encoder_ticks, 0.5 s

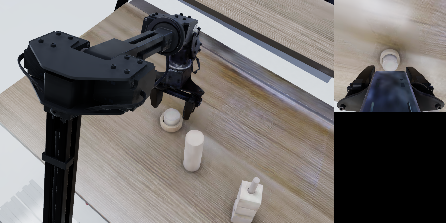R joints 15 26 5 1 70 1, 328 85 57, -19 -4 -98, 22 -98 0, 51. Camera 15 -153 602, 45 36 -82, 63 -78 0
2216,2346,2108,2059,2839,2064,51

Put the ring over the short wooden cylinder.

2216,2319,2092,2058,2873,2066,51
